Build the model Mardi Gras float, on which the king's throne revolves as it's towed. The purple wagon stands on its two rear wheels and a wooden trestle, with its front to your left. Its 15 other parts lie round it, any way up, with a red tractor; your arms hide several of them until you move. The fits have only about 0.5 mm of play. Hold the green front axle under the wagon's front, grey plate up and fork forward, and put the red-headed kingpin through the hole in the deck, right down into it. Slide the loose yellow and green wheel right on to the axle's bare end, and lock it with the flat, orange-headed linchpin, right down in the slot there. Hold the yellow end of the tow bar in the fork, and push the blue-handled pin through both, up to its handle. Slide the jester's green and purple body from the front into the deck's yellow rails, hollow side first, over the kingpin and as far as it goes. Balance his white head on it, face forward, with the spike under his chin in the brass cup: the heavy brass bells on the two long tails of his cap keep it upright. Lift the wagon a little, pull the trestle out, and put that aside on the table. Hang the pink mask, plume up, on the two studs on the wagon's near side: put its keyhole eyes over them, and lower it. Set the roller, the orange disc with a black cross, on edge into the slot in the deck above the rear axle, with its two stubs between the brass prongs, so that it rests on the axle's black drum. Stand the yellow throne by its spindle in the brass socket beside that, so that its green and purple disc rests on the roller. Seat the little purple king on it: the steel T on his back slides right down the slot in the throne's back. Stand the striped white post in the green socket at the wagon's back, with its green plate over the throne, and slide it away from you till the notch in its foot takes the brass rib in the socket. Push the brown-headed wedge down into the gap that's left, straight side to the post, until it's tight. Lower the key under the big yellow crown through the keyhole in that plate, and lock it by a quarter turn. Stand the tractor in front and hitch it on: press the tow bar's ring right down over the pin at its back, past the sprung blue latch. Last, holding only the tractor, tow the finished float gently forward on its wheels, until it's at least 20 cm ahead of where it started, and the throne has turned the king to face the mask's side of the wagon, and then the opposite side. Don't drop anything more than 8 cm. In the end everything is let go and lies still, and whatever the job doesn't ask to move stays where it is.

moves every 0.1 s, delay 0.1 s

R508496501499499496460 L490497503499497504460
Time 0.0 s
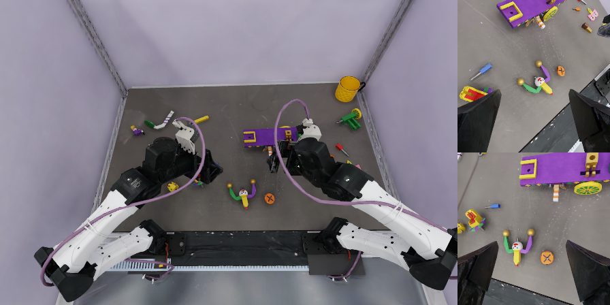C560 R534684347468556576593535514089 L478678344566545560575466444088

R517492501498498492460 L479495506499494507460
R528483503497497488460 L466486510499490511460
R535473505498497487485 L457477515500488513485
R543463503498497485489 L445470515499485516489
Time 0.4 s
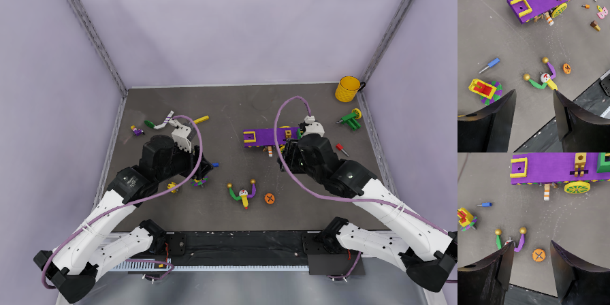C560 R539682349472560575595529512043 L473676345560550563580469449043

R550462499497496483500 L436469513498482519500
R556460494496497482500 L429469506496480520500
R559460489495497483500 L426470498495480521500
R557461483495498484500 L426471490494480520500
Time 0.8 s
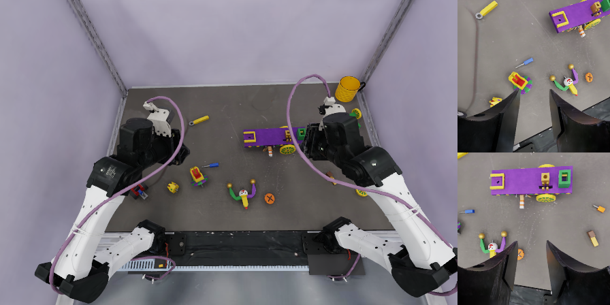C560 R553671352481563576598519508036 L458666350541555573591479464036

R553463479495498486500 L428472484493480519500
R542469478496498488500 L440477482493483515500
R534474479496498490500 L451481483493486513500
R523481485498499493500 L465487488495489509500
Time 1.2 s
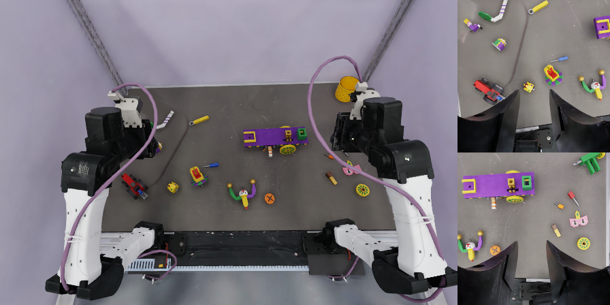C560 R573656349497565576600505500036 L434653348512561579599494490036

R518483490500500496500 L474489493497492507500
R510488494 L484493497499495504500
R504492496 L491495499500498503500
R499494498501497499500 L496496500
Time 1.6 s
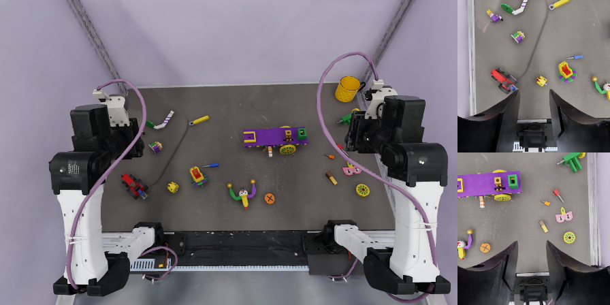C560 R580652346502565576600501497036 L427650346502563577600499499036

R498495499501497500500 L497496500
R498494499 L497496501
R498494500 L497496501
R498494500 L498496501
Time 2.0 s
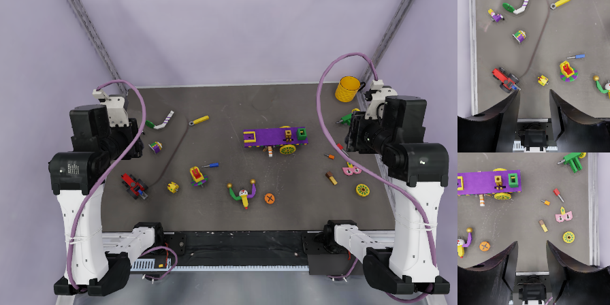C560 R580652346501566576600500499036 L426650346501564577600500499036

R499496500 L499497501
hold
hold
hold
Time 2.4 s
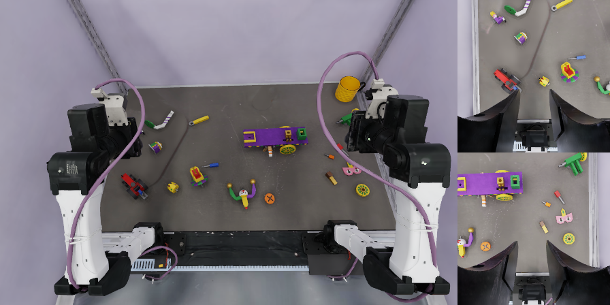C560 R579650346500565576600500500036 L426649346500563578600501499036

hold
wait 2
R501500503499498499520
R502500507499496498520
R505501512498495497516
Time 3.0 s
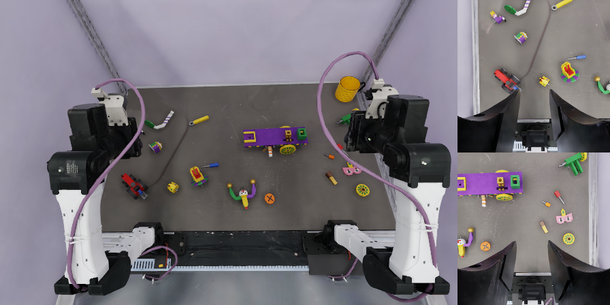C560 R579650346500565576600500501047 L426649346500563578600501499036

R507504516498494496500
R510506522497493496500
R512507526498491495500
R517510537498490494500
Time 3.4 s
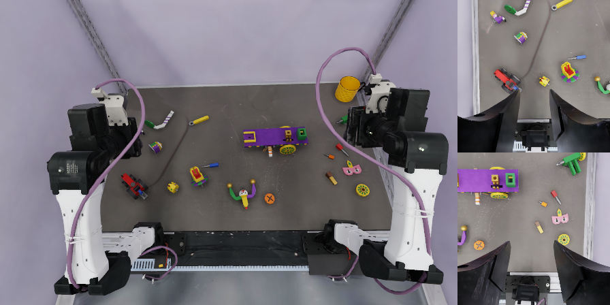C560 R583653350499569573600497504056 L426649346500563578600501499036

R520513545498488493500
R526520555497486493500
R531525562497485493500
R535532565497485494500
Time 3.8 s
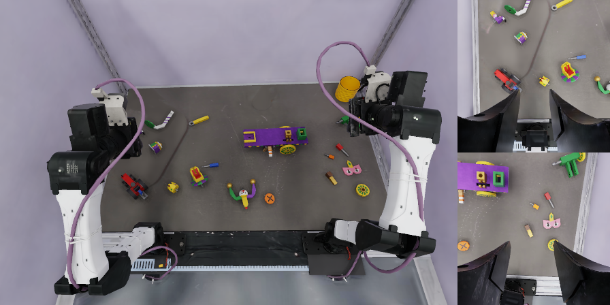C560 R590660362497576565599493512056 L426649346500563578600501499036

R535537565497485494500
R533539562498485496500
R532540561498486497500
R531542559499486498500
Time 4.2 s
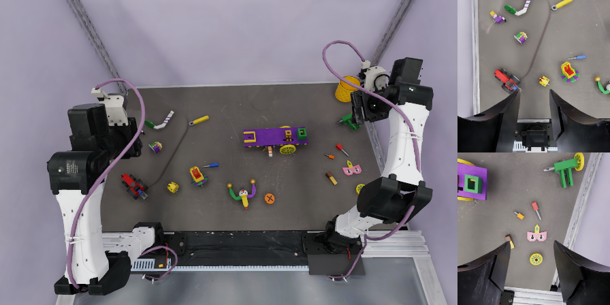C560 R601673378494582557597492522056 L426649346500563578600501499036

R530545557499487499500
R528549554499487500500
R527550553499488501500
R526552550500489502500
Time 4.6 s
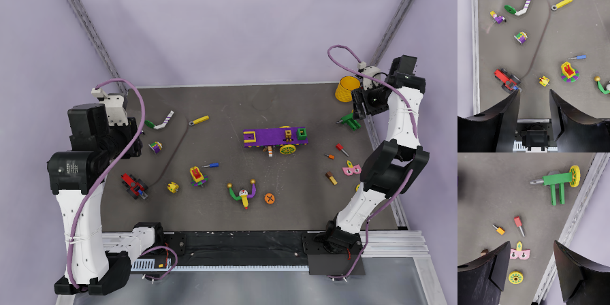C560 R613691396487586550594494533056 L426649346500563578600501499036

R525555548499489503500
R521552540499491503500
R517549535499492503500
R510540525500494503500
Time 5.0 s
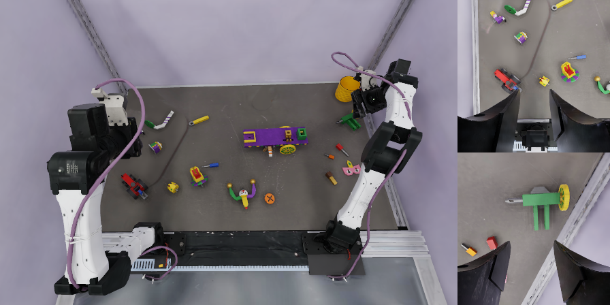C560 R622710410482587545591498540056 L426649346500563578600501499036

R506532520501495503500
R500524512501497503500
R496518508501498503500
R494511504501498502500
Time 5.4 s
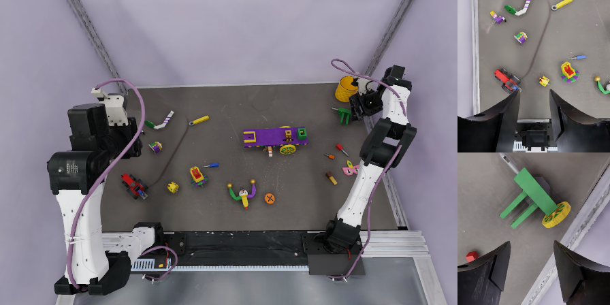C560 R625721415479588543590500543056 L426649346500563578600501499036

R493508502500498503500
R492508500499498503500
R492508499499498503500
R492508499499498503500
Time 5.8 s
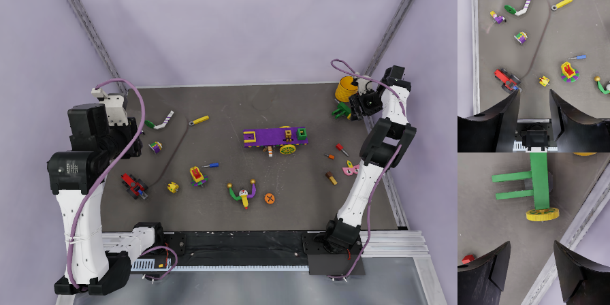C560 R625721416480587544590499544056 L426649346500563578600501499036

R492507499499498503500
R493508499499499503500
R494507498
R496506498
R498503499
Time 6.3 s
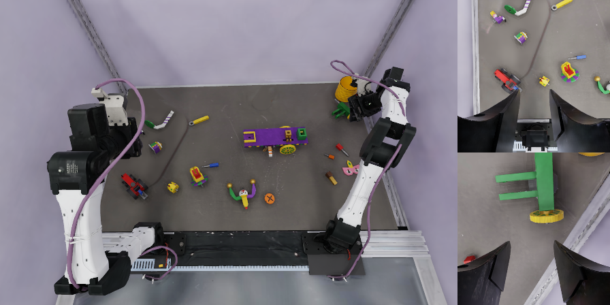C560 R624723416477587544590501544056 L426649346500563578600501499036

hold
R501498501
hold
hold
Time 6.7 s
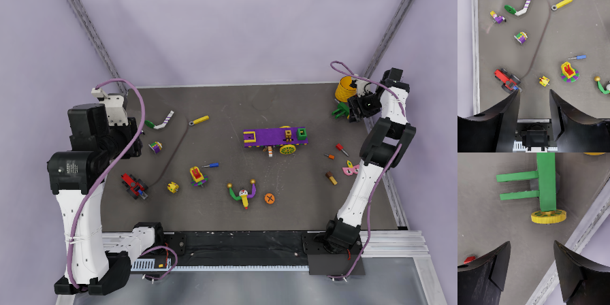C560 R624723416477587543589502545056 L426649346500563578600501499036

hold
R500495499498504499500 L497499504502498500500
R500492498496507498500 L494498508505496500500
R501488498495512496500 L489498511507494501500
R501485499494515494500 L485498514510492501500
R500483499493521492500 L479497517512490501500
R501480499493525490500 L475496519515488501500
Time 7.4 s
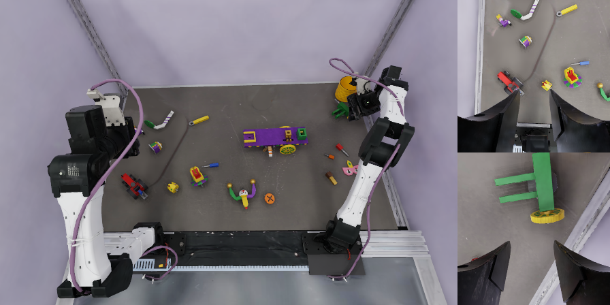C560 R623722416482588543593501538056 L423649348496559580600501504036

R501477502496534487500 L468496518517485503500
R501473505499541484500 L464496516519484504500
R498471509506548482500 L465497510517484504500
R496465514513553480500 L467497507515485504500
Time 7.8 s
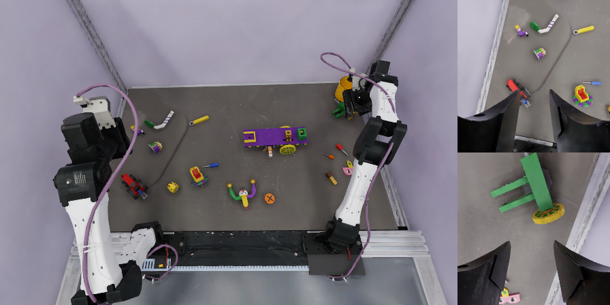C560 R621720417497592539598496518056 L415651350484551585598502518036

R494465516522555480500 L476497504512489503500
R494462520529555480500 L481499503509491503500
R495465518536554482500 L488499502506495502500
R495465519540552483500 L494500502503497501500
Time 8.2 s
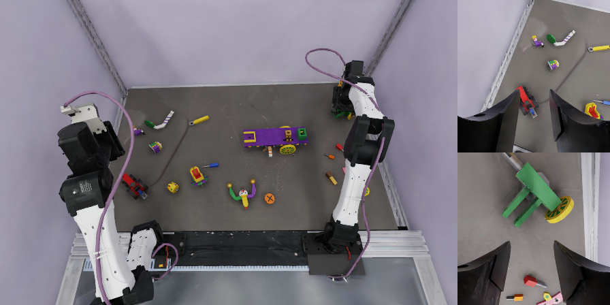C560 R611721420530587539594480472056 L406651349470541586595502532036

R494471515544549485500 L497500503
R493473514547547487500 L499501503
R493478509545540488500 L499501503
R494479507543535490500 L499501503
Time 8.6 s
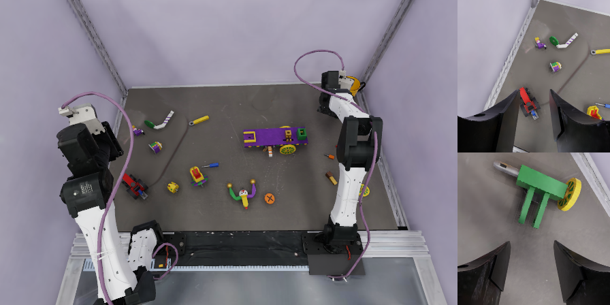C560 R603726422555571544574483435056 L405651349468540586594502534036

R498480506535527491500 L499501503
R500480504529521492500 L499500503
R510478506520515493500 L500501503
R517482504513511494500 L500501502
